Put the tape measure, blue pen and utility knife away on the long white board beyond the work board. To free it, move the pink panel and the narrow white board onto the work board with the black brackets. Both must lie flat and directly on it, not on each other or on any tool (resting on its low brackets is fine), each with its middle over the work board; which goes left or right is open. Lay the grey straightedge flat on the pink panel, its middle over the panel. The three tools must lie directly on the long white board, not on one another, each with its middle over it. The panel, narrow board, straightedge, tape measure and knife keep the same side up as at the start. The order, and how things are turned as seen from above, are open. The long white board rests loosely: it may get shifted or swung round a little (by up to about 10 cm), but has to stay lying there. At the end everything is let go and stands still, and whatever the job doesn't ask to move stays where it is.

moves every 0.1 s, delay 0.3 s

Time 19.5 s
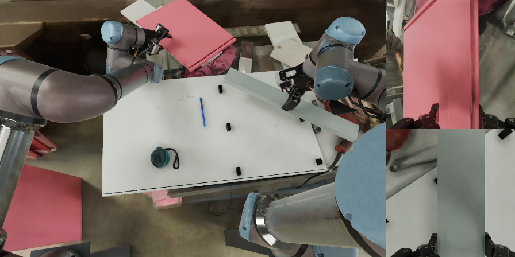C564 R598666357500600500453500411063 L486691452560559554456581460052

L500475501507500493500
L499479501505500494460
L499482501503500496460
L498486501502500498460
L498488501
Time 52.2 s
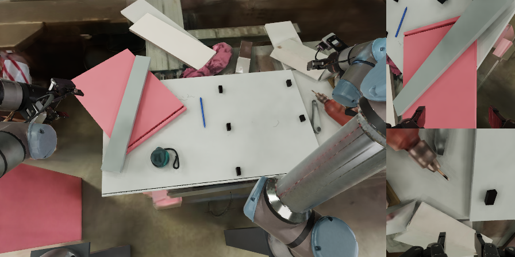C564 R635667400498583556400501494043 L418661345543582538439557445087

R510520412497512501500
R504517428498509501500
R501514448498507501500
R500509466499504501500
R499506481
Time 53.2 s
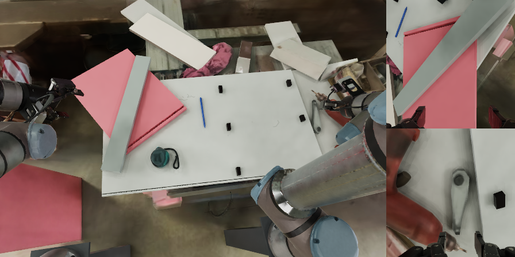C564 R642675361506586551401500512043 L418661345543582538439557445087

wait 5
L501499505
L504498518500499500500
L509496539
L516494563501497500500
L525494588501496500500
L535495610502495500500
L545498628502494500500
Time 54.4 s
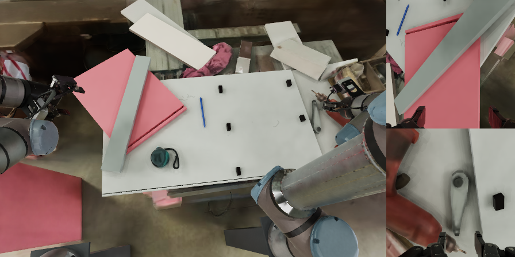C564 R642675360506586551401500512043 L419660349543582539440558445087

L538500603502495500500
L547505610502495499500
L556512616503494499500
L547511593502495499500
L558517602503494498500
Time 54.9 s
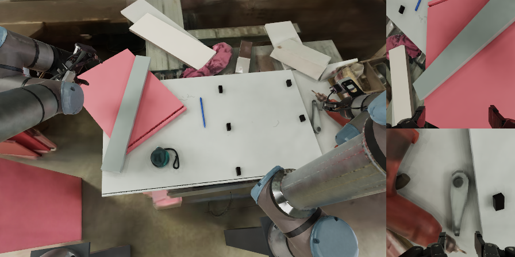C564 R642675360506586551401500512043 L429659379541581542443558443087

L567524605503494498500
L556520584502495498500
L565526587503495497500
L570531586503495497500
L577537586503494496500
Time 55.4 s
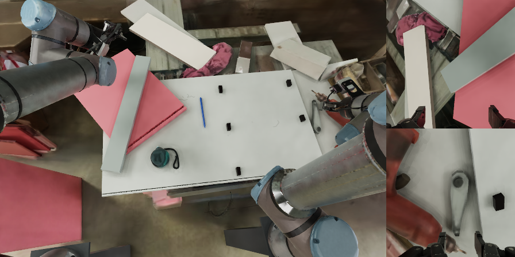C564 R642675360506586551401500512043 L445663410539579546447561441087

L579540581503494496500
L574539570503494496500
L563535555503495496500
L548527539502497497500
L531518524501498498500
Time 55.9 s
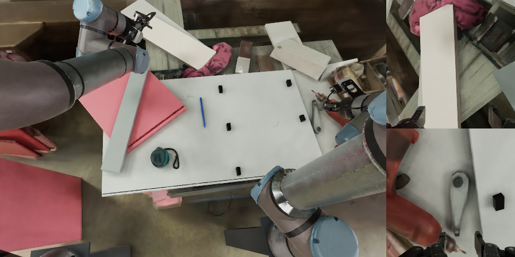C564 R642675360506586551401500512043 L466672436539577551452564440087

L518511513
L510506507
L505503503
L503502501
L502501500
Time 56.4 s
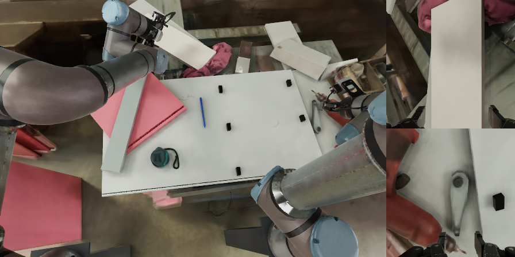C564 R642675360506586551401500512043 L480680447540574554456567440087

L501501500
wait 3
L501507500500500500475
L502513500500500500475
L502518500500500500475
L502516500
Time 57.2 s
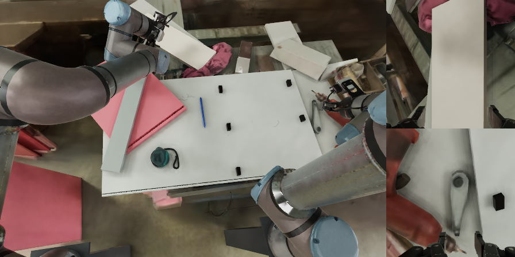C564 R642675360506586551401500512043 L481680448540575554456567439087

L502518500501500500487
L502519500
L503521500
L502519500
L503520500
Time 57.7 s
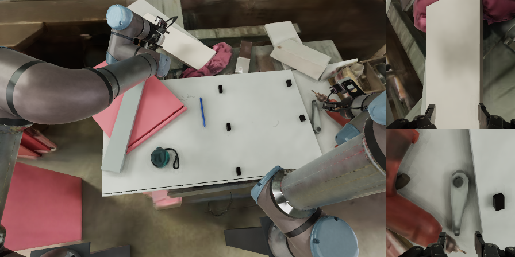C564 R642675360506586551401500512043 L481685448539575554456567439062

L503521501
L504522502
L503516502
L504514505
L505513507
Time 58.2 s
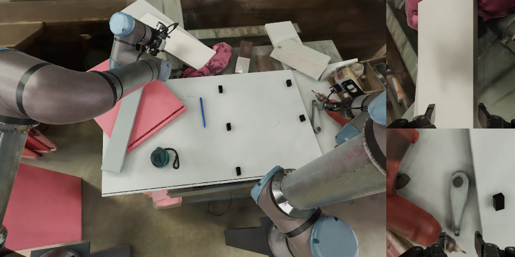C564 R642675360506586551401500512043 L482692448539574554456567440062

L507512509
L508512511
L507510510
L507508509
L505505507
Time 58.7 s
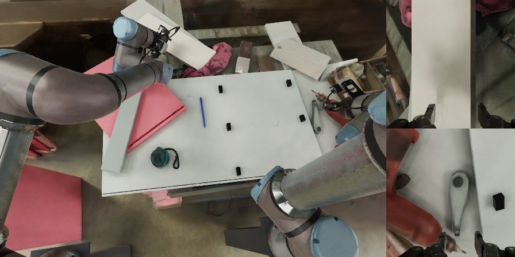C564 R642675360506586551401500512043 L484696450539574554456567440062

L504503505
L502500503500499500460
L500498501500499500460
L499497500500499500460
L499497499
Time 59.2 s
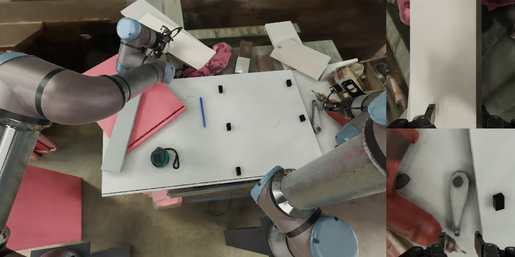C564 R642675360506586551401500512043 L486698452539574554456567440062

L500490499503500498460
L500484499506500495460
L501476501512500491460
L502470504517500488460
L503465506521500486460
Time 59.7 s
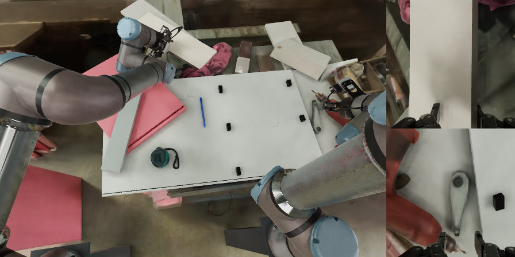C564 R642675360506586551401500512043 L486697452539574555457568440048

L503463507523500484461
L500500500500500500467
L500500500500500500473
L498506495497500502477
L498505495497500502477
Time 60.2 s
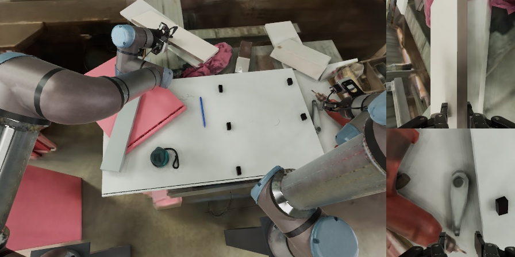C564 R642675360506586551401500512043 L487688454547559566466581452025

L498504495497500502477
L498504495497500502490
L498503495497500502490
L499502497
L499499499
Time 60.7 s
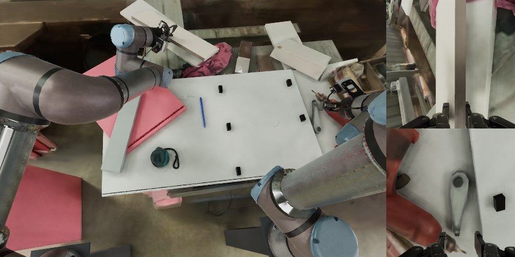C564 R642675360506586551401500512043 L487686454547559566466581452023

L500498500
L500498501
L500497501
L500497501
L500496500
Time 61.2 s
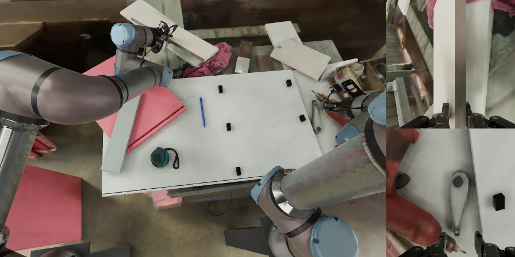C564 R642675360506586551401500512043 L487687453546560565465580451023

L499496499
L499497499
L499497499
L500497499
L500497500
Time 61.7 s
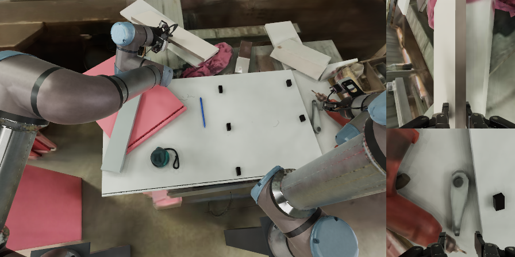C564 R642675360506586551401500512043 L487687453546561564465579450023

L500497500
L501491501501500499490
L501484502502500499490
L502477503503500498490
L503472504504500498490
L503463505505500497478
L503456505506501496479
L502446504507501495481
L501439504508500494483
L500432504509500494484
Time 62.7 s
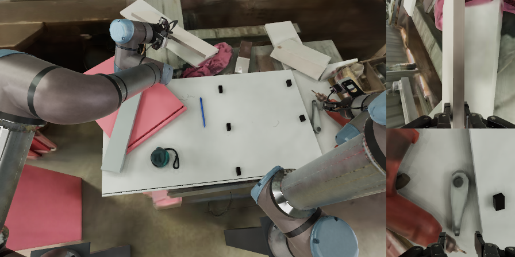C564 R642675360506586551401500512043 L487681454547559566466581452018

L499429504509500493484
L499445502507500495484
L499461501505500496490
L498475501504500498490
L498485500
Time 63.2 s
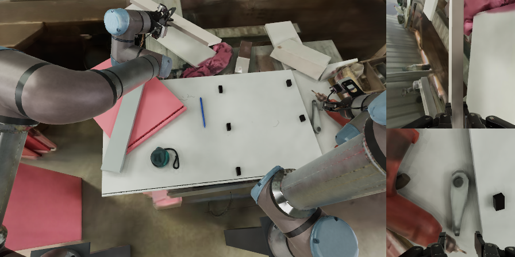C564 R642675360506586551401500512043 L488665455550551570470586458016

L498490500
L498493500
L498494500
L498495500
L498495500
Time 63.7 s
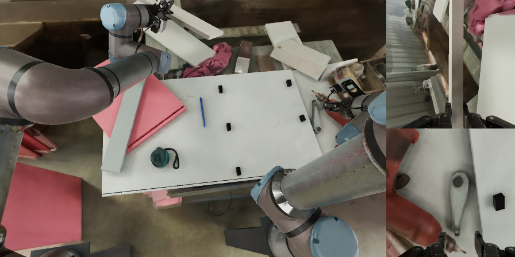C564 R642675360506586551401500512043 L488658455552547571472588461016

L499496500
L500498500
hold
hold
hold
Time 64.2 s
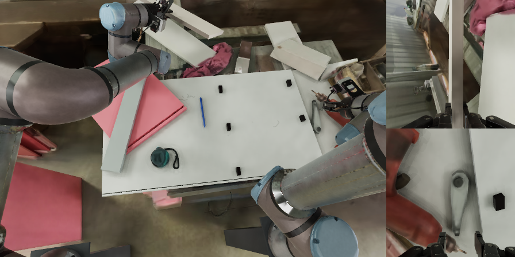C564 R642675360506586551401500512043 L488657455552547572473588462016

hold
L520502491499503500490
L569507464499512500490
L637513420499524500490
L628511424500523500490
L602508438500519500490
L635511401500526500490
L605509420500521500490
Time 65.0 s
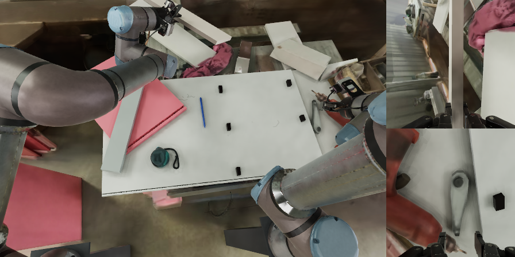C564 R642675360506586551401500512043 L507658445559547565468588465016

L584507434500517500490
L621511388500526500490
L596508408500521500490
L578507423500518500490
L605509378500526500490
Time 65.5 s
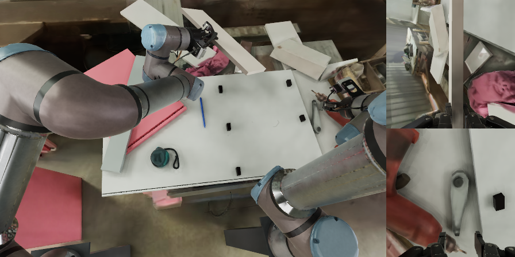C564 R642675360506586551401500512043 L536661424571547552462588472016

L581507401500521500490
L565506419500517500490
L580508384500523500490
L561506408500518500490
L572507379500523500490
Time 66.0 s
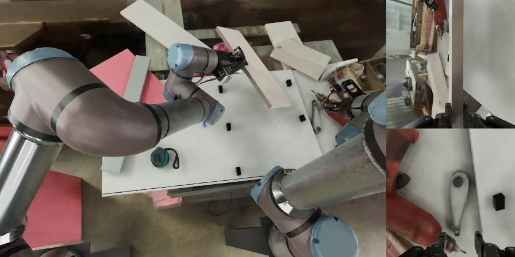C564 R642675360506586551401500512043 L565664394581547535457588481016

L553505407500518500490
L545505415500516500490
L530503442500511500490
L518502463500507500490
L510501479500504500490
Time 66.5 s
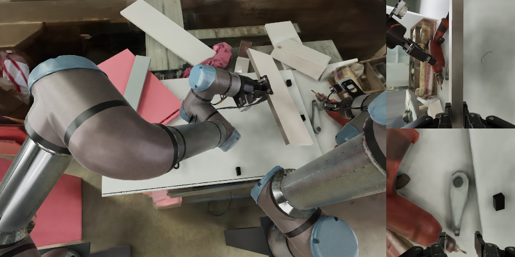C564 R642675360506586551401500512043 L584666364586547517454588490016

L505500489
L502500494
L501500497
hold
hold
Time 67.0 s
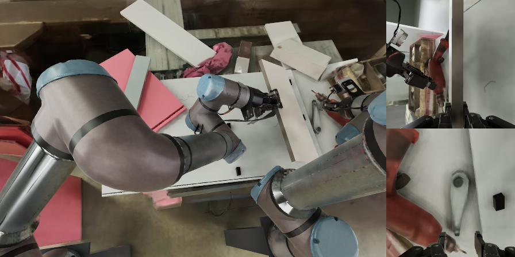C564 R642675360506586551401500512043 L590666352587547511453588494016

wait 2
L496504499
L493509499
L489514499
L487518499
L488516500
L488518499
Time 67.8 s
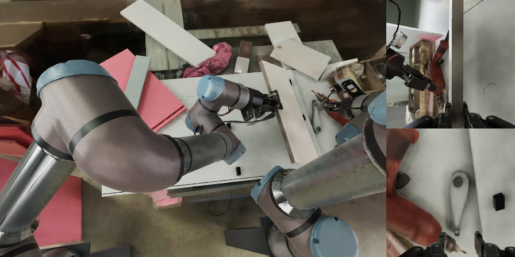C564 R642675360506586551401500512043 L589667351588547510453588494016

L487518499499500502490
L486520499499500503490
L485522499499500506516
L485523499499500508516
L487520500499500508516
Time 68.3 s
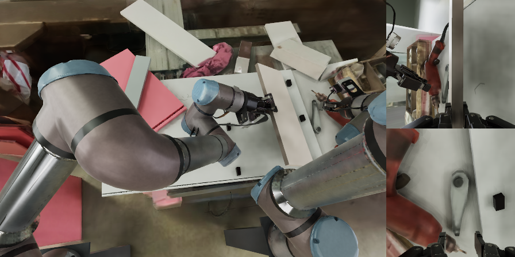C564 R642675360506586551401500512043 L586671351588547510453588494016

L489519500499499509516
L489521501498499510513
L492517501499499509500
L496514500498500512530
L501511500498500515530
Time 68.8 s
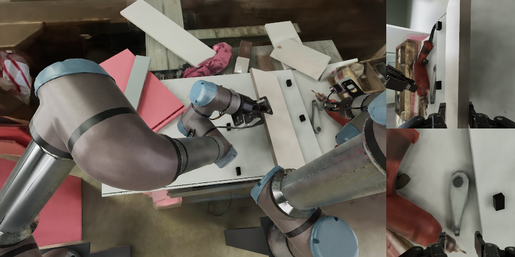C564 R642675360506586551401500512043 L582677351584553510447585494032

L504510500497500519530
L507508501497500521530
L507507501497500522518
L508507501497500523500
L502505501498500519500
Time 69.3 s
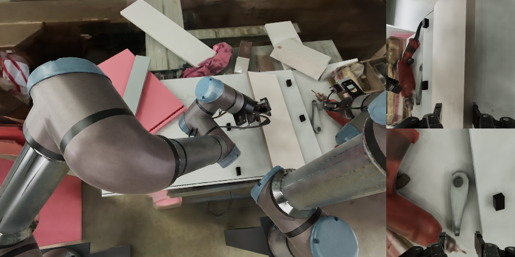C564 R642675360506586551401500512043 L581681351576565509436576492051

L496504500498500516500
L489503499499500511500
L483501498499500507500
L484501498499500504500
L482492498
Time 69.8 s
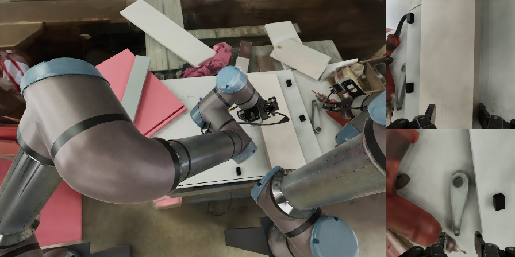C564 R642675360506586551401500512043 L583683351561579507421561490062

L482484499
L483471499500500501525
L484461499500500501525
L482445498500500501525
L480432498500500500525
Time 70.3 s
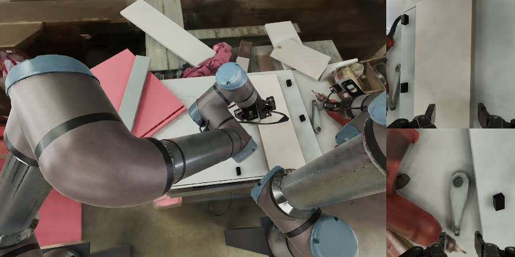C564 R642675360506586551401500512043 L578681350557582507419558490062

L484444498500499500515
L488460499
L492477500
L495490500
L496496501
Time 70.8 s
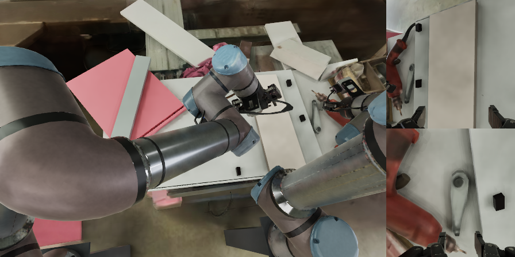C564 R642675360506586551401500512043 L574665350557582507419558490087

L497499501
L498501501
L498501501
L498502501
L498502501
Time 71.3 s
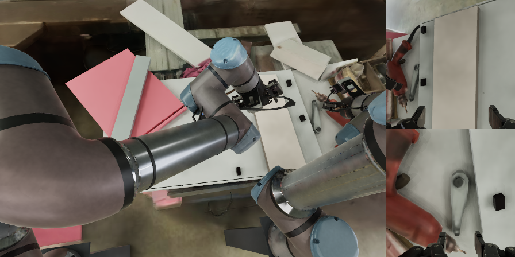C564 R642675360506586551401500512043 L572661349557582507419558490087

L498502501
L498502501
L498501501
L498501501
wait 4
L499501500500501501500
L497501499501502501500
L493501499502505501500
L488500498504507501500
L481501496506510502500
L476502495507513502500
L470502493509516502500
L465503492510519503500
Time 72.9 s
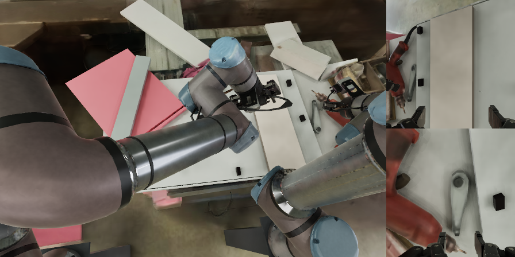C564 R642675360506586551401500512043 L570661349556582507418557494087

L460504490512522503500
L456504488513525503500
L452505486514527503500
L448505484515529503500
L445506482516530503500
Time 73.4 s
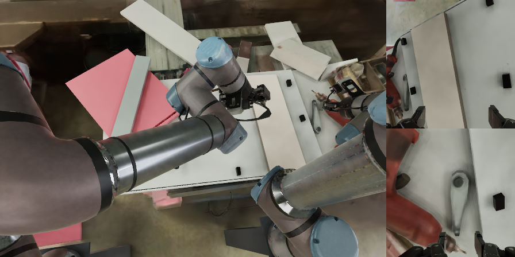C564 R642675360506586551401500512043 L561662347555583505417554512087

L443507480516531503500
L441507478517532502500
L440508476517534502500
L439508474517535501500
L438509471517535501500
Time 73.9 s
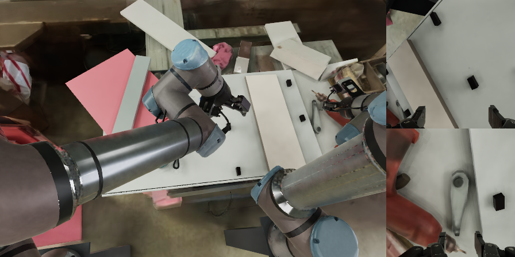C564 R642675360506586551401500512043 L545664343553585502424547545087

L438509470517535501500
L439510468517535500500
L440510467517535500500
L442510466516534500500
L443510465516534499500
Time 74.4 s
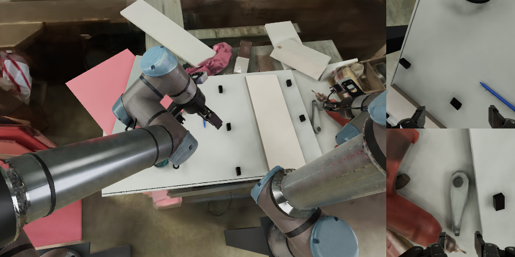C564 R642675360506586551401500512043 L524667334552586497448534578087

L446510465515533499500
L448511465514531498500
L451510466514530498500
L455510467513528498500
L459509469512526498500
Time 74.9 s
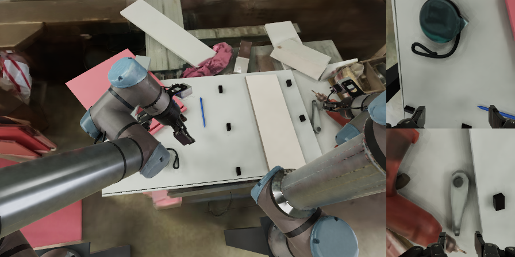C564 R642675360506586551401500512043 L507670324550586494479519596087

L463509471511524498500
L467508473510521498500
L472507476508518498500
L477506480507515498500
L482505484506512498500
